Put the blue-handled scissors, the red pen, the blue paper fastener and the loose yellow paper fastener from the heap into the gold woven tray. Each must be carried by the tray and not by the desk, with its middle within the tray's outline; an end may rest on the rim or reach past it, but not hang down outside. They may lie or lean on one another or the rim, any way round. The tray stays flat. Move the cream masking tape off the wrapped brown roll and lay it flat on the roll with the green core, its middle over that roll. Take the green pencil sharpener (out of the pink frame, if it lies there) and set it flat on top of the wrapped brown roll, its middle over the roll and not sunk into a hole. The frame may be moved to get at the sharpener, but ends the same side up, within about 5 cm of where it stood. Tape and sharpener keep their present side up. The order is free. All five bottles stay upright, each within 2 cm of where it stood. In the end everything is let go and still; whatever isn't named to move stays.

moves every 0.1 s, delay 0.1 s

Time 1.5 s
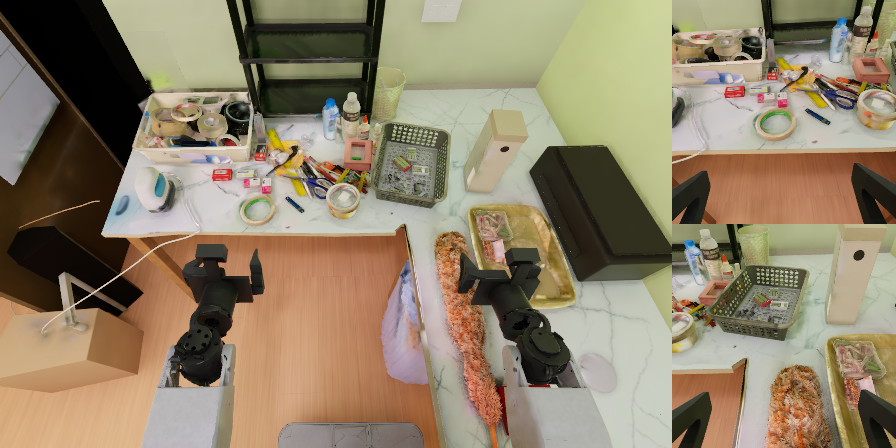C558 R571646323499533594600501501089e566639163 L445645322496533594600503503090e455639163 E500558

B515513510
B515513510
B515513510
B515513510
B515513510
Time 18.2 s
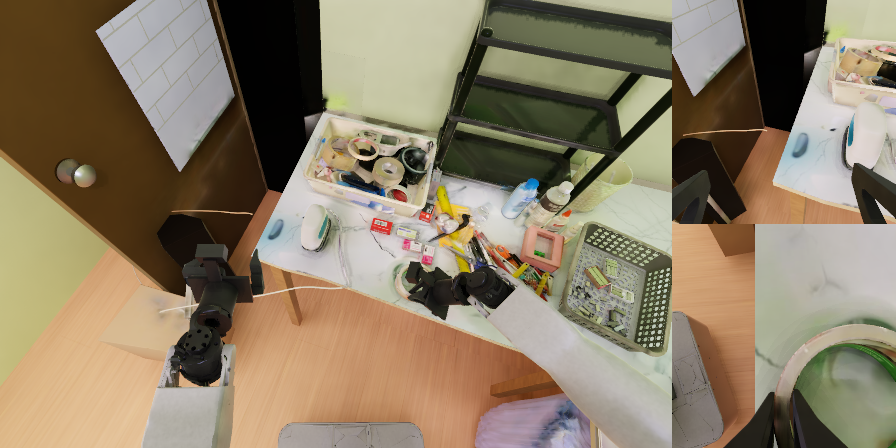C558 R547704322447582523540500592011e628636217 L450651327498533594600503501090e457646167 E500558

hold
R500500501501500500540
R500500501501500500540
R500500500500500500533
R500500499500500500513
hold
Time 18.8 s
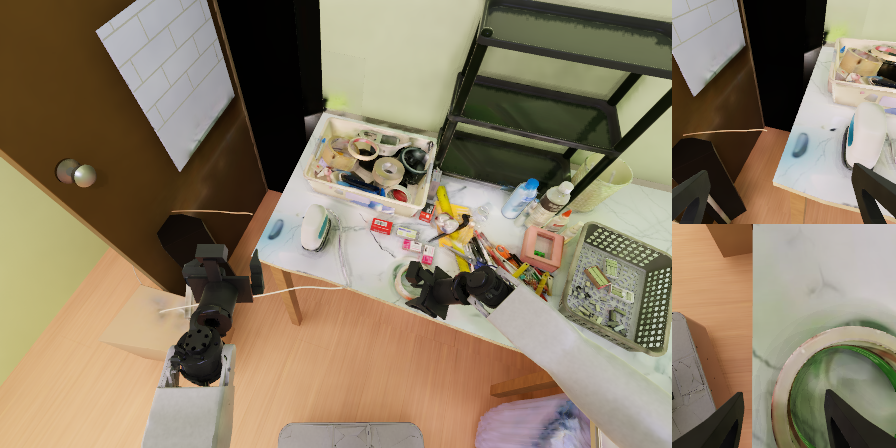C558 R547704322447582524540499592050e628636217 L450651327498533594600503501090e457646167 E500558

hold
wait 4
R500487500
R500474500
R508473503500502500500
R522479509500505499500
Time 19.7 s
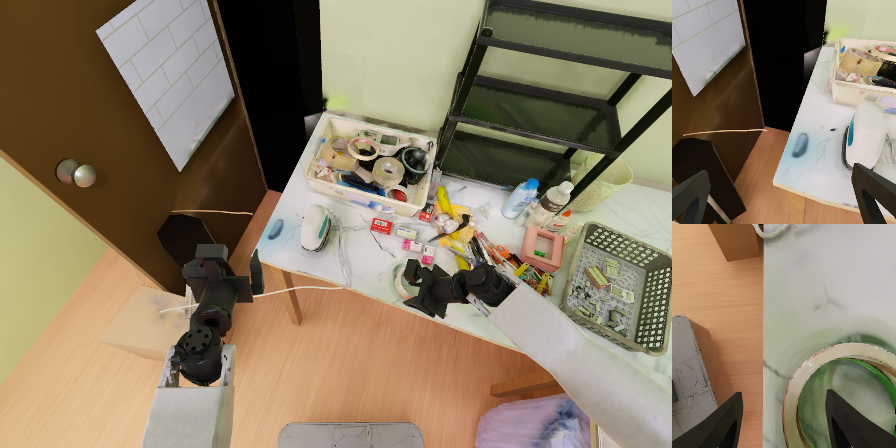C558 R545698322446581524539499592050e629635217 L450651327498533594600503501090e457646167 E500558

R532492512499507498500
R532500510498507499500
R531503510499507499500
R533504511499507499500
R533503510499507499500
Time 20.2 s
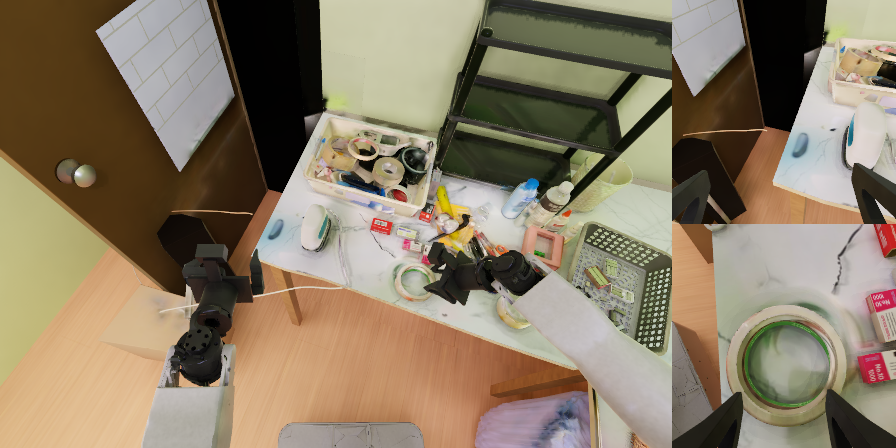C558 R559694329450581529549499587050e633632216 L450651327498533594600503501090e457646167 E500558

R533502512499508499500
R533503512499508499500
R532504511498507499500
R533504511498507499500
R533504512499507499500
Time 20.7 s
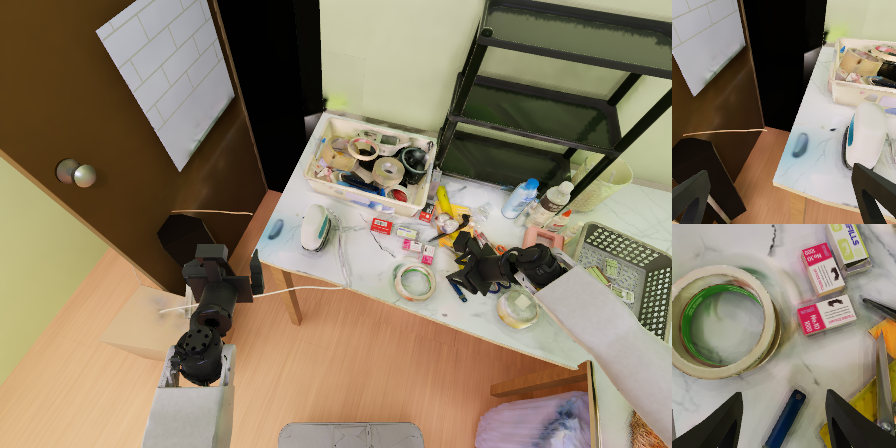C558 R574694335455582535560499580050e635631216 L450651327498533594600503501090e457646167 E500558

R534503513499508499500
R531504511499507500500
R527503510499506500500
R516503505499504499500
R511506504499503499500
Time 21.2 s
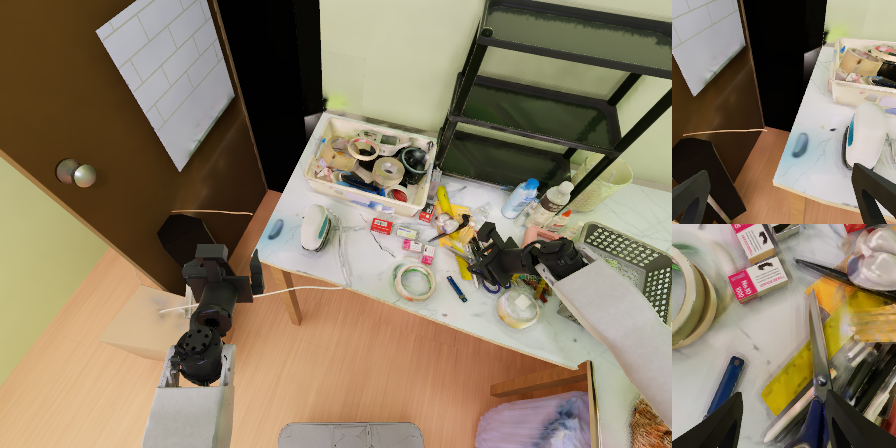C558 R589696341460583539569499573050e636630216 L450651327498533594600503501090e457646167 E500558

R509508504
R510509505500503500500
R509506506
R505505504
R505505503499501501500
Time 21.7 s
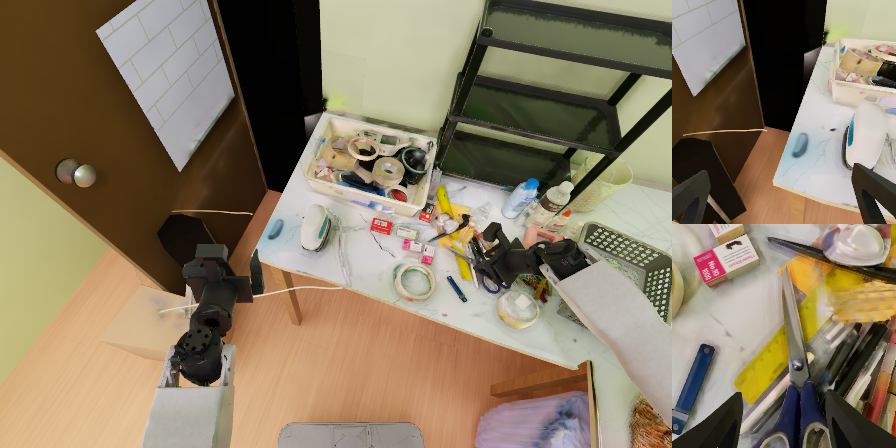C558 R594699343463584540571499570050e635630217 L450651327498533594600503501090e457646167 E500558

R506504503499502501500
R505504504
R504504503
R502502503
hold
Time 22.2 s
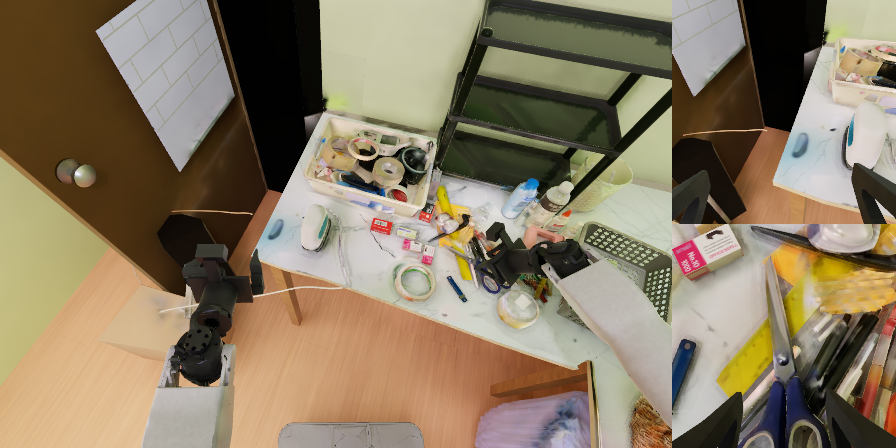C558 R597701344463584540573499569050e635631218 L450651327498533594600503501090e457646167 E500558

hold
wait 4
R499506501500502500500
R498511502
R497513502
R498510502500501500500
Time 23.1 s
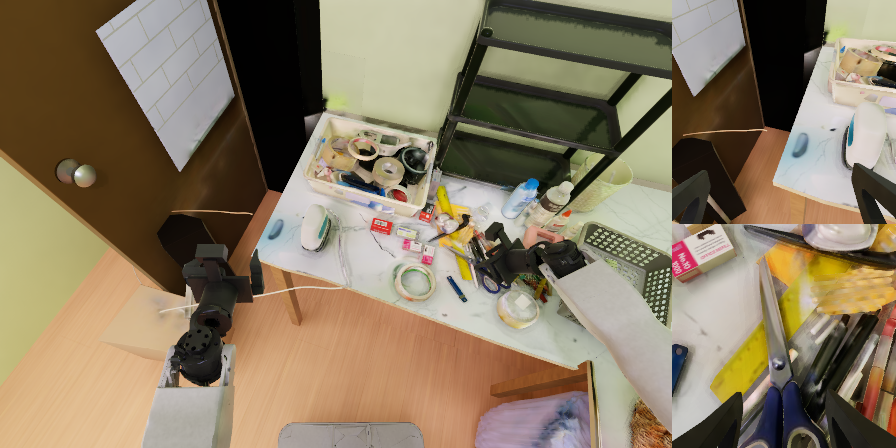C558 R597703345463584541574500567050e633632218 L450651327498533594600503501090e457646167 E500558

R499507503
R499507502500502499500
R498508502
R498508501
R499506501
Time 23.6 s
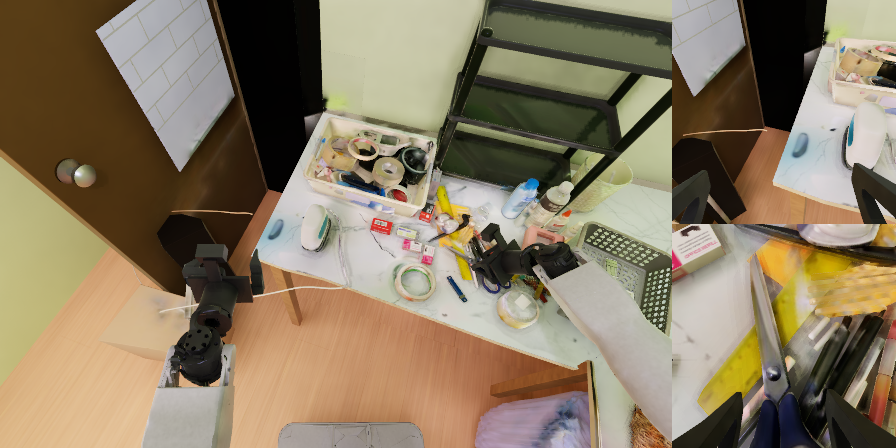C558 R596707346464584542575500566050e631633219 L450651327498533594600503501090e457646167 E500558

R501503501
hold
hold
hold
R500501500500500500460
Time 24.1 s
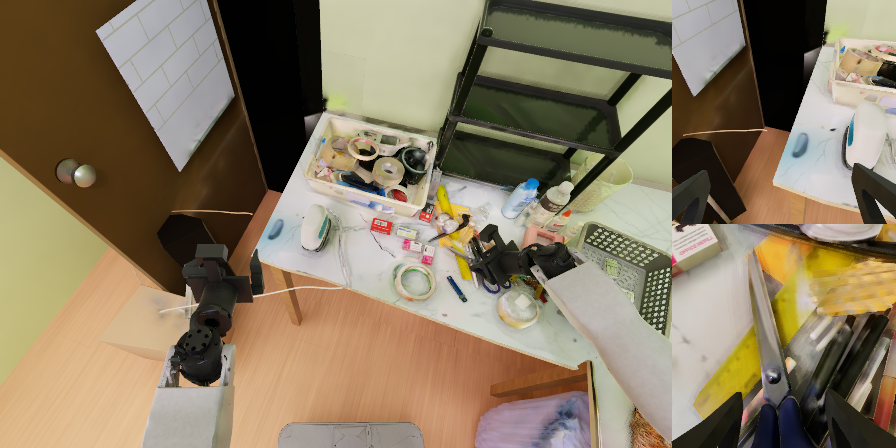C558 R596708346464584541576500565050e630634220 L450651327498533594600503501090e457646167 E500558

R500501500500500500460
R500500500500500500464
R500500499500500500474
R500500499500501500475
R500500500500501500475
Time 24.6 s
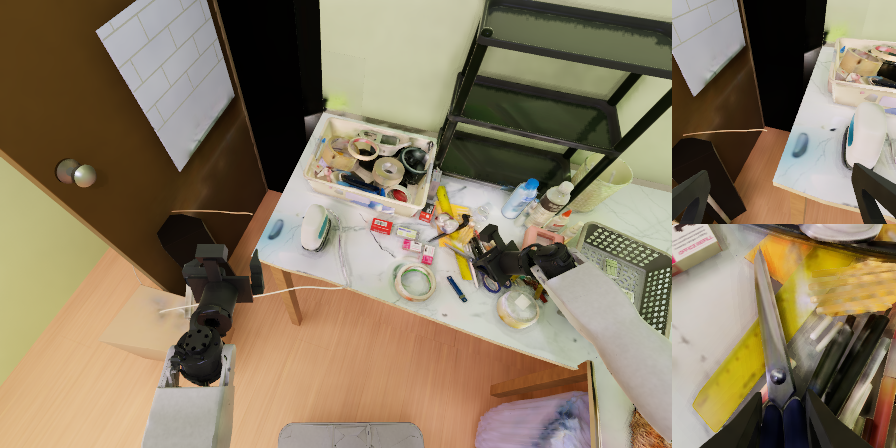C558 R596708346464584541576500565027e630634220 L450651327498533594600503501090e457646167 E500558

hold
hold
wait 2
R500486498
R501473498
R506467492500501500490
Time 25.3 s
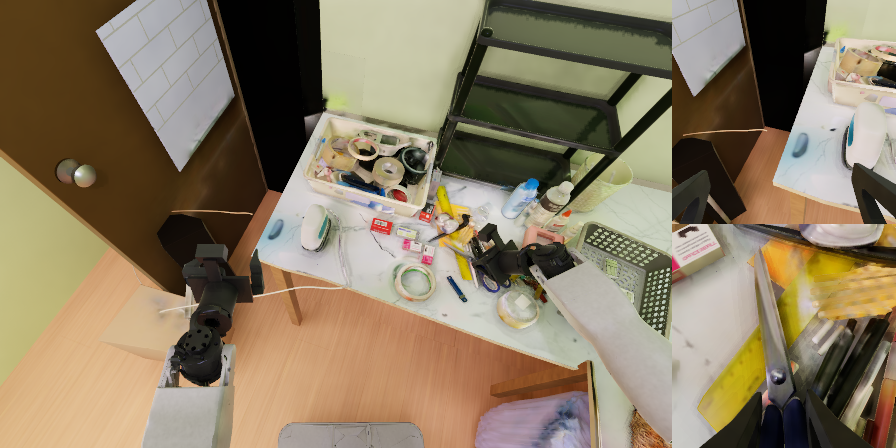C558 R594706346464584542576500565027e630634219 L450651327498533594600503501090e457646167 E500558

R518468489500504499490
R524475483500505499490
R522484475499505499490
R521488472499506500490
R520488472499506500490
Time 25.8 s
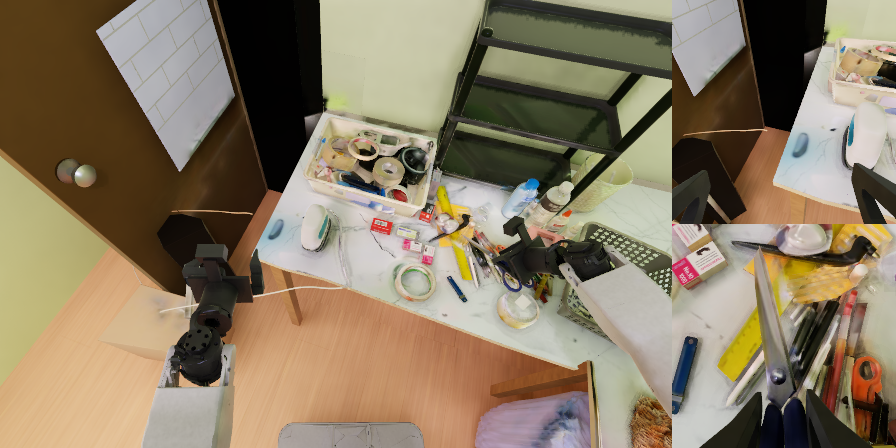C558 R603691341468583545581499559027e637629210 L450651327498533594600503501090e457646167 E500558

R521486474499506500490
R521486474499506500490
R523490474499507500490e512485471
R523496472499507499490e511485471
R525500470498506499490
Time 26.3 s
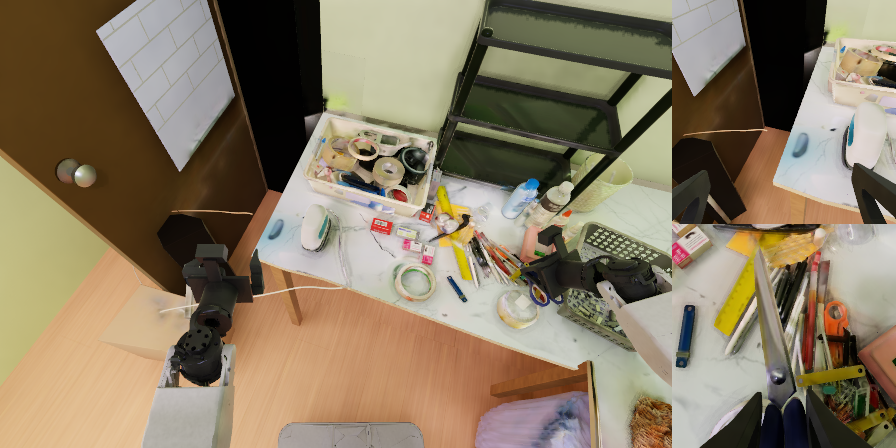C558 R614684330473583550588500548027e640625196 L450651327498533594600503501090e457646167 E500558

R525501471499507500490
R523503471499507500490
R522504470499507500490
R521505470498507501490
R523503472499508501490e501488473
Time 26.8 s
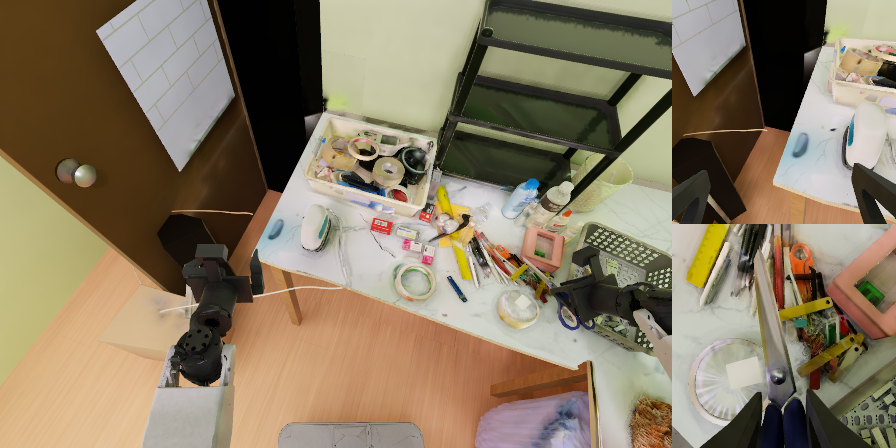C558 R629684316482584552594499535027e641620180 L449651327498533594600503501090e457646167 E500558

R523503473499508501490e502487474
R522503471499507500490
R524501473499507500490
R523502473500507500490
R521503472500507501490
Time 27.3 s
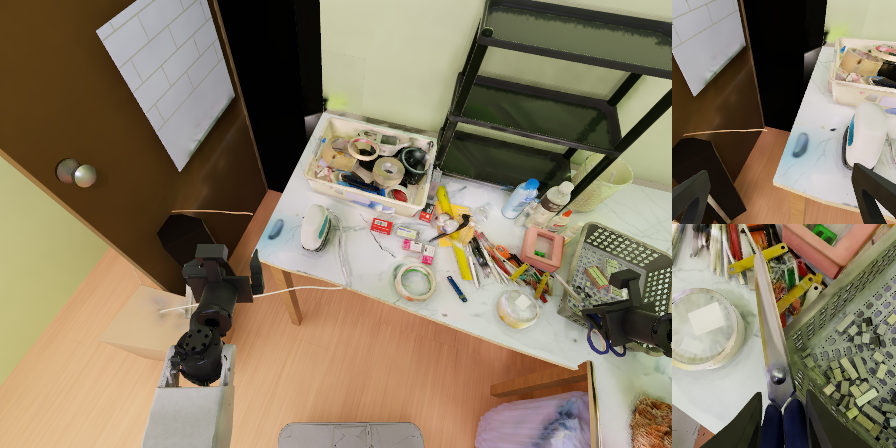C558 R641684305489584553597499523027e639616169 L449651327498533594600503501090e457646167 E500558

R522503472499508501490
R523502473499508501490
R523501474500507500490
R524501474500507500490
R523502473500508500490
